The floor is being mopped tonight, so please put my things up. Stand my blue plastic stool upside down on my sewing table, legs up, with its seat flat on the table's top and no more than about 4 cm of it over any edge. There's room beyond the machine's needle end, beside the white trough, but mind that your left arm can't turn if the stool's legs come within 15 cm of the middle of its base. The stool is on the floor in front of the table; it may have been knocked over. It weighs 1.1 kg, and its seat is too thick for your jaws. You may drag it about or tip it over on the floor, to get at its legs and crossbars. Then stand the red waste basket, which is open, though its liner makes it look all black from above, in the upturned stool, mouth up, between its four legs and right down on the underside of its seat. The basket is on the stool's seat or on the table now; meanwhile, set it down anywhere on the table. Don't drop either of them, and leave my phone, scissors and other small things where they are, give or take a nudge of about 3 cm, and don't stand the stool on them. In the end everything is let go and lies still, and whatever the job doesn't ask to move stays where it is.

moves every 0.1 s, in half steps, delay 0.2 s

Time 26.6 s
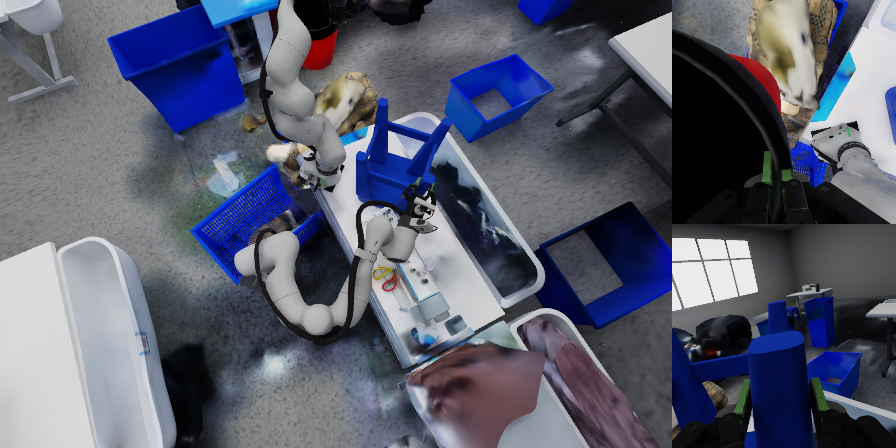C571 R593798399538493592592516463051e487814266 L499753551489599510577515438004e458740452

R502506500498502500530 L558454384
R502524502496502501521 L568446352
R503528504496502501512 L572442339499498504495
R503526504 L573442334
R500520502 L571444335
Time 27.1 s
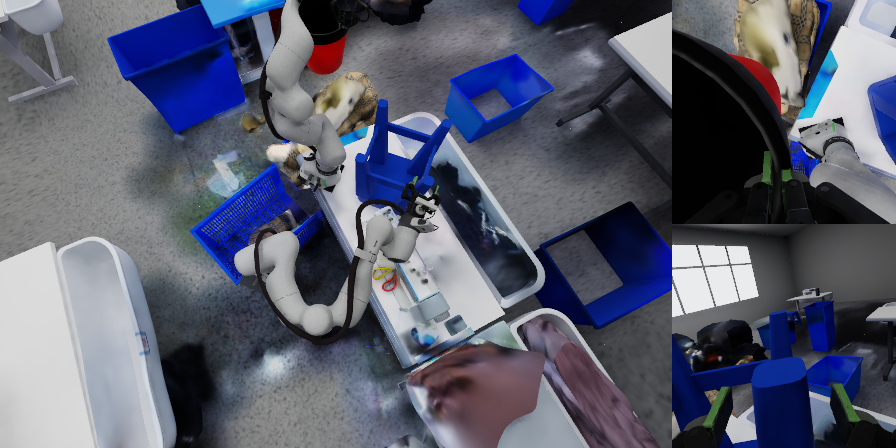C571 R593795399539492592591517463085e487814266 L511745534490599511575515436004e458740450

R496510489 L573446336499496504495
R489500476e478482482 L574448338499496504495
R480488443495502497500e452468465 L576450340497496505496
R474476411493504497500 L579450343497496507495
R469460378487508498500 L581454345497496507496
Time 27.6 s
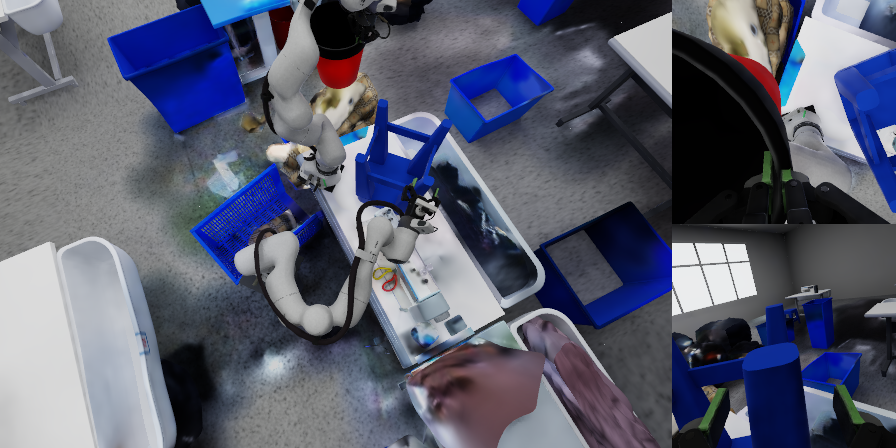C571 R594798395540492591590518461085e482812262 L528734500492599511574514434004e462739446

R467452358484508499500 L585456346498496509495
R470448349478512504500 L587460346498496509495
R476446350475514509500 L589462345498498509495
R483446354474516511500 L592470347498498509495
R490448361472516514500 L592476347498500509495
